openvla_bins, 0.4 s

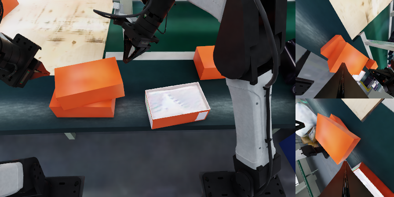R -60 -115 553, -53 70 48, 51 -18 84, 0. L -263 -68 494, 19 16 97, 52 -85 4, 0. Camera 552, 2 -57 -82

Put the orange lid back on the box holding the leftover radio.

128 128 127 128 128 128 0 120 130 131 126 122 114 0
